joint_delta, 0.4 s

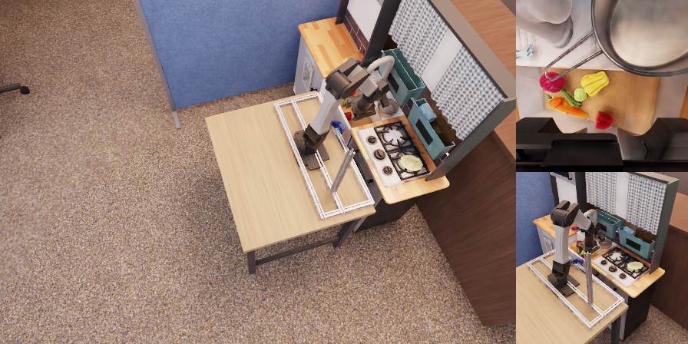R joints 18 103 51 -24 -14 19, 265 144 118, 15 31 -94, 4 -95 -31, 59. Camera -442 -696 1454, 13 44 -89, 96 -29 0

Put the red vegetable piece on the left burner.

R511539490543511503499
